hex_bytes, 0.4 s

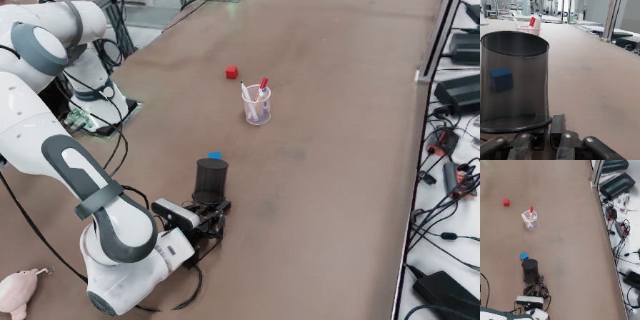R -135 715 487, 53 33 78, 84 -8 -54, 4. Camera 738, -9 74 66, 99 12 0

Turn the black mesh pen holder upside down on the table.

80180D812800800800FFF
